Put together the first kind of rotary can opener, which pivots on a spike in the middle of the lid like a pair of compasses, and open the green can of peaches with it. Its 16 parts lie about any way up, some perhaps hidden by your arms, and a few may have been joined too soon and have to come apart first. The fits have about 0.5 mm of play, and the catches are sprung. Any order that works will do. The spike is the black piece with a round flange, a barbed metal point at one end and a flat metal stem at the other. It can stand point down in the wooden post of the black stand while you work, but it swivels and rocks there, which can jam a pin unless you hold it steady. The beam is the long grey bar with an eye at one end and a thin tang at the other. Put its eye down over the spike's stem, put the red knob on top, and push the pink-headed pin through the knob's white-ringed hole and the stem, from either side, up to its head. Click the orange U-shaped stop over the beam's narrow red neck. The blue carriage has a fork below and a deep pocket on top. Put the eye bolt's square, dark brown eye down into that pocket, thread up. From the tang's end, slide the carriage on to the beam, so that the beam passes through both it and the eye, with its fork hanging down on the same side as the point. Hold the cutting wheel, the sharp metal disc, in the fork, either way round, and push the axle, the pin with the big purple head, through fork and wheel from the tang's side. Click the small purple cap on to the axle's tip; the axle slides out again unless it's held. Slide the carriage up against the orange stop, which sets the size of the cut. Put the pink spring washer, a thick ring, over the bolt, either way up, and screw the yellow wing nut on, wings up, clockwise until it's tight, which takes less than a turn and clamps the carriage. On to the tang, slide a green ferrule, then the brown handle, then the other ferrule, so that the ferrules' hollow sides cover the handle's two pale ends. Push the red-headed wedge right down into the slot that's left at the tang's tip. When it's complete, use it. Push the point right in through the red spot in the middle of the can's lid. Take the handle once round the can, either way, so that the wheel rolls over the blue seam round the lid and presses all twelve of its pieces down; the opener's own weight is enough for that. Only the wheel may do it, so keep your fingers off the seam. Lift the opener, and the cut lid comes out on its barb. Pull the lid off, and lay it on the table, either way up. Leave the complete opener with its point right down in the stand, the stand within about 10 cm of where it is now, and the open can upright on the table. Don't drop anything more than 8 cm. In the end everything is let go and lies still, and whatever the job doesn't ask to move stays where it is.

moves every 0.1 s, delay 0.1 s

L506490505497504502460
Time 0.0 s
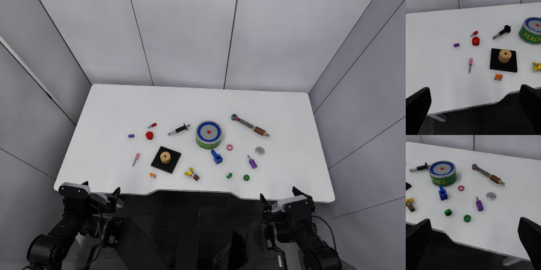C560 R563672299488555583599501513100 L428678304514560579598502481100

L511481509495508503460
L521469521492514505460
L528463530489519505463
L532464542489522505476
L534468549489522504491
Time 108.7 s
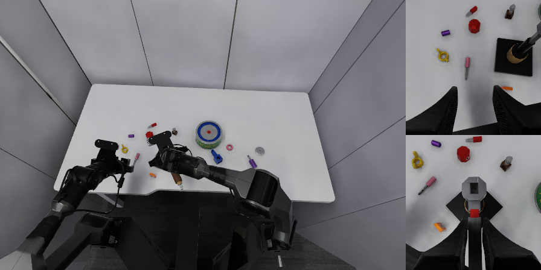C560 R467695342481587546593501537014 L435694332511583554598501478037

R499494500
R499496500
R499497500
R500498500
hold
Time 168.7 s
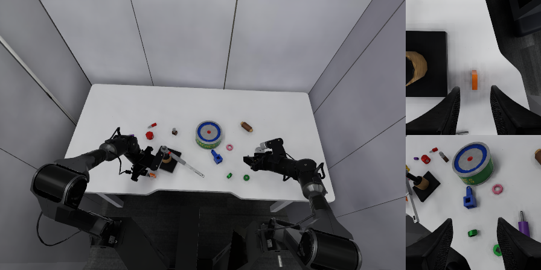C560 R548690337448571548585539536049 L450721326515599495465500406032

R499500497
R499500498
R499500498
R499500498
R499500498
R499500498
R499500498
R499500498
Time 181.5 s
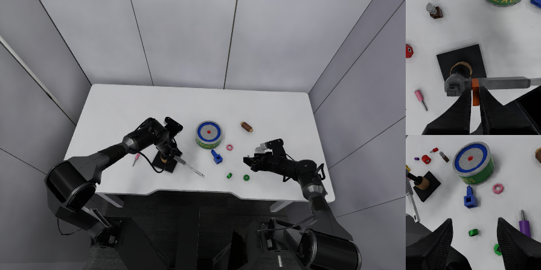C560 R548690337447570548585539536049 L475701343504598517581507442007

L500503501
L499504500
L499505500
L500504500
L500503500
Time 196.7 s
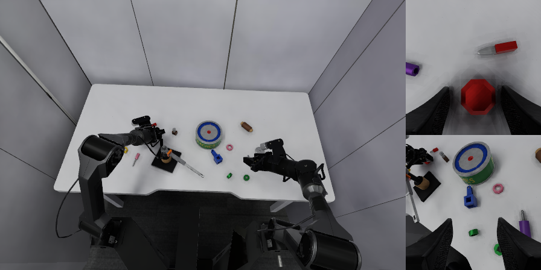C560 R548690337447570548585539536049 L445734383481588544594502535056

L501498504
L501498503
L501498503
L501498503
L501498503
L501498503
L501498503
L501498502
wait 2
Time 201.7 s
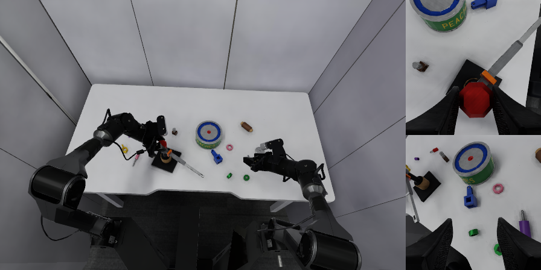C560 R548690337447570548585539536049 L468698346542590511517504402034

L505493499
L505493499
L504494499
L504495498
L503495498
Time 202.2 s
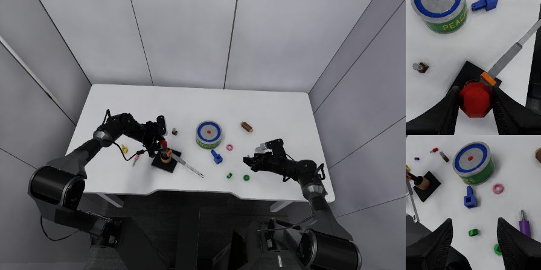C560 R548690337447570548585539536049 L469698346543590511517504402034

L503496499
L503497499
L503497499
L502497499
L502497499
L502497499
L502497499
L502498499
L502498499
L502499499
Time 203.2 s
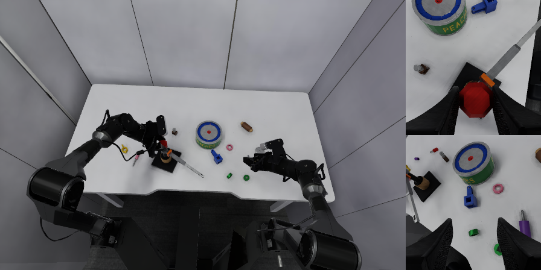C560 R548690337447570548585539536049 L469697346543589512517505402034

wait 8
L500502501
L499503501
L499504502
L499506502500499500490
L499505502
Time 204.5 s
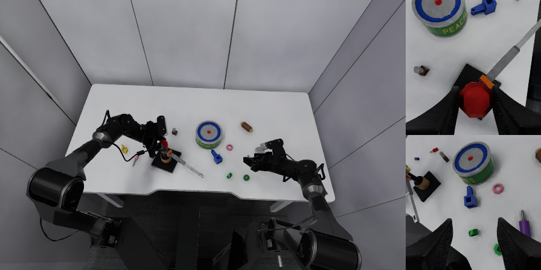C560 R548690337447570548585539536049 L470697345544589513517505402034

L498505502
L499503502
L499503501
L498503501
L498504501
L499503501
L499503501
L499503501
L498503501
L499503501
L499503501
L499503501
L498503501
L499503501
L499503501
L499503501
L499503501
L499503501
L499503501
L499502501
L499501501
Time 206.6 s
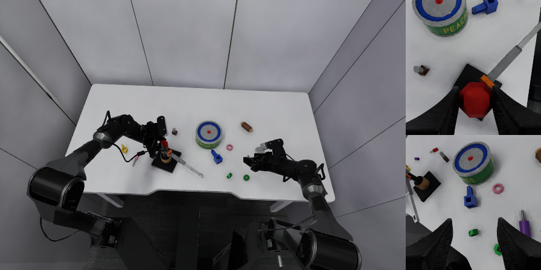C560 R548690337447570548585539536049 L470698346544589513518506402034

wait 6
L499500501
L498501501
L498501501
hold
hold
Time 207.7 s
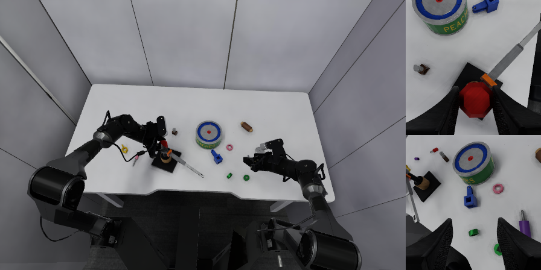C560 R548690337447570548585539536049 L469699346544589513518505402034

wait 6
L500502500
L500504500
L499505500
L499506500
L499507499
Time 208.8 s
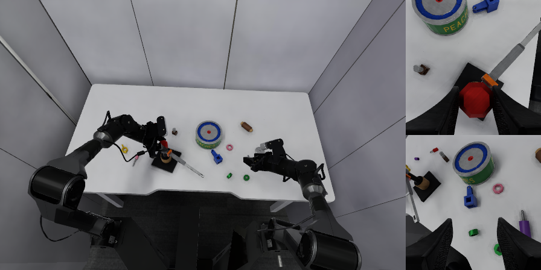C560 R548690337447570548585539536049 L469699346544589513517505402034

L499507499
L500505499
L500503500
hold
hold
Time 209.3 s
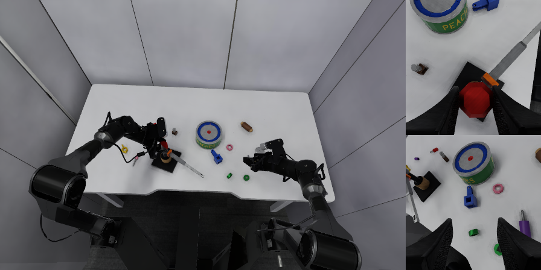C560 R548690337447570548585539536049 L469701346544589513517505402034

hold
L499504500
L499506500
L499508500
L500509500
L500509500
L499509500
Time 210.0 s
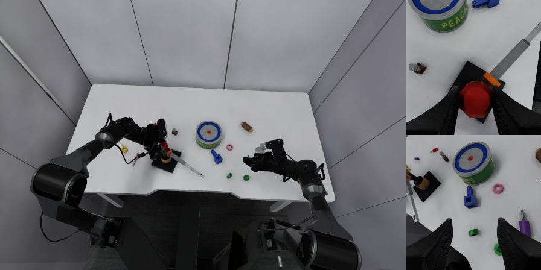C560 R548690337447570548585539536049 L469703346544589513517505402034

L499506500
L500503499
L500500500
hold
hold
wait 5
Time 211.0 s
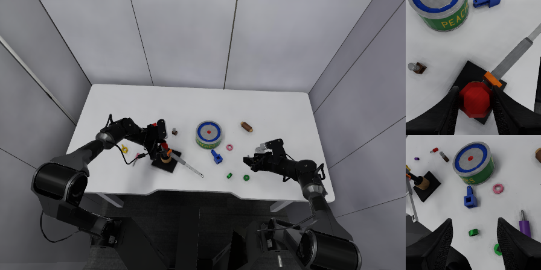C560 R548690337447570548585539536049 L469704347544589513518506402034

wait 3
L500500499
hold
L500499499500500499514
L500499499500500499507
L501500499500500500505
L501500498
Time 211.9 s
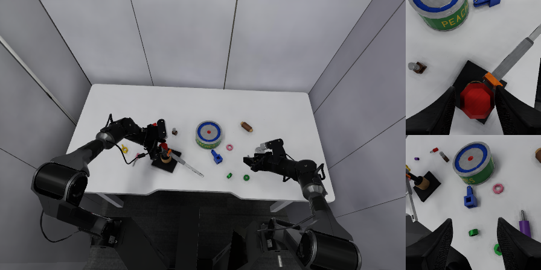C560 R548690337447570548585539536049 L469704347544589513518505402042

L501499499
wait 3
L500501498
L495492496
L491483495
L488477494500500500493
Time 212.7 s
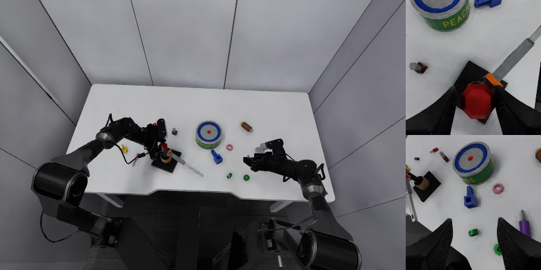C560 R548690337447570548585539536049 L468703347544589513518506402041

L486475493500499500493
L481483494498493501500
L476490495496486503500
L469501498494477505500
L464509500492471506500
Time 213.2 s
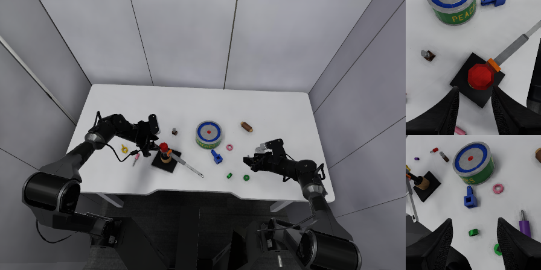C560 R548690337447570548585539536049 L462697347541590516528504404034

L462519503491467506500
L462523507492466506500
L463528509494465506500
L463533510495465506500
L464540508495464505500
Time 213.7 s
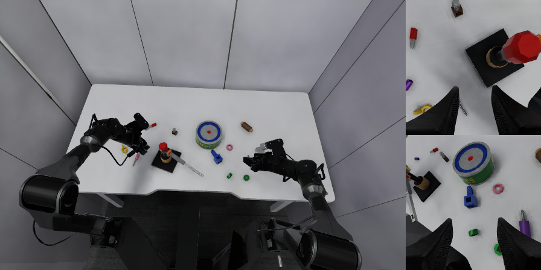C560 R548690337447570548585539536049 L448704350524595521567499426034

L465544507496464504500
L471544504497468503500
L476543501498472502500
L484537498499479501500
L489531496499484501500
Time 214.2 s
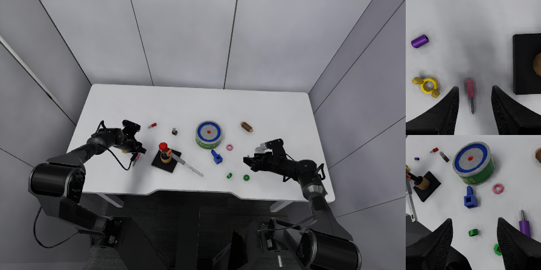C560 R548690337447570548585539536049 L438719354510597523592500460034

L494519496500491500500
L496510497500496500500
L498505497
L499504497
L499504497
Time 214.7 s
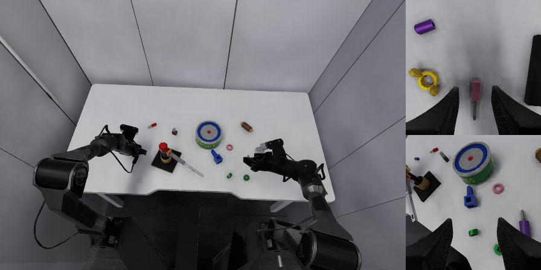C560 R548690337447570548585539536049 L435726354506597524596501473034

L499504496
L499504496
L499504496
L499503497
L499503497
L499503498
L499503498
L499503498
L500503497
L500502497
L500502498
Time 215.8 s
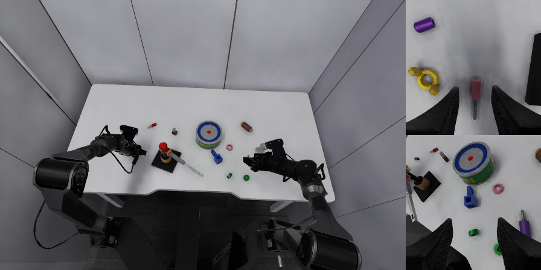C560 R548690337447570548585539536049 L435726354506597524596501474034

hold
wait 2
L500506497504503499500
L500511496507506498500
L501513499507506499500
L501512503506504499500
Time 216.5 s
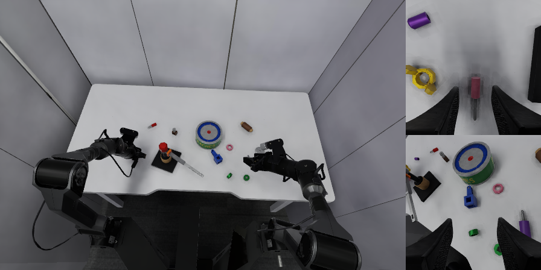C560 R548690337447570548585539536049 L435729352508596527595500470034

L501510505504502500500
L501509504
L501508504
L501509503
L501509503
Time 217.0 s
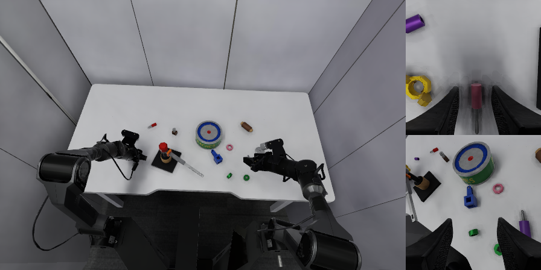C560 R548690337447570548585539536049 L435733354509595531595501468034

L501507503
L501504502
L501501502
hold
hold
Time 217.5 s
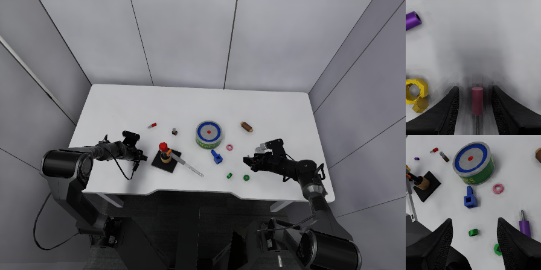C560 R548690337447570548585539536049 L435735354509595531595501468034

L501500501500500500466
L501500501500500500466
L501500501500500500480
L501500501500500500490
L501500501500500500490
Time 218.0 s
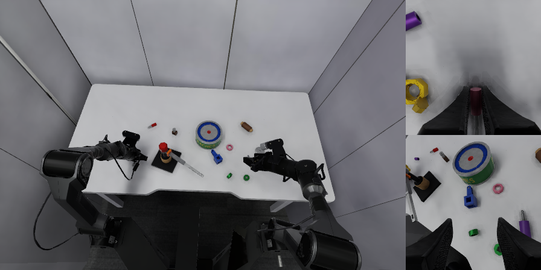C560 R548690337447570548585539536049 L435735354509595531595501468011

L501500501500501500490
hold
hold
hold
hold
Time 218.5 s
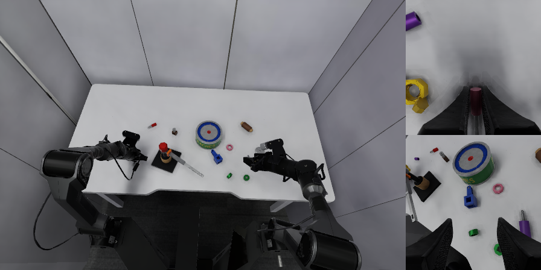C560 R548690337447570548585539536049 L435735354509595531595501468011

R503504494497501494487
R505507488495501488487
R500497491500501481492
R495486497506499476500
R481470512515499481500 L500490499
